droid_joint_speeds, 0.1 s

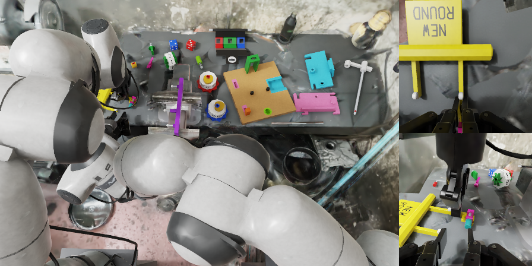R joints 57 56 9 -84 -91 116 128, 504 277 50, 89 -14 -44, -11 -99 9, 33. L joints -19 35 16 -114 -16 146 -68, 602 273 16, 0 1 -100, 97 -26 0, 6. Camera 72 -2 922, 39 0 -92, 2 -100 1

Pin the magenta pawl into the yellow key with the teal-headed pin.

[-0.06, 0.05, 0.04, 0.11, 0.13, -0.01, 0.10, 0.63, 0.00, 0.00, 0.00, 0.00, 0.00, 0.00, 0.00, 1.00]
